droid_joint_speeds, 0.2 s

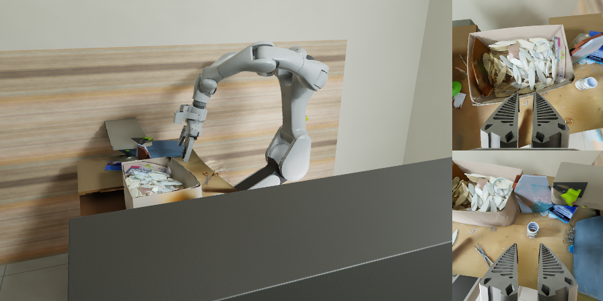R joints 9 -84 -105 -130 122 -43 -45, 497 -245 139, 44 11 -89, 26 -97 1, 59. L joints -33 21 127 -95 -173 22 53, 557 38 182, 28 0 -96, -9 -100 -3, 38. Camera 955 1686 830, -32 -88 -34, -94 34 0

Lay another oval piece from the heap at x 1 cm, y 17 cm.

[0.00, 0.00, 0.00, 0.00, 0.00, 0.00, 0.00, 0.50, 0.18, -0.23, -0.03, 0.36, 0.00, 0.04, -0.01, 0.67]
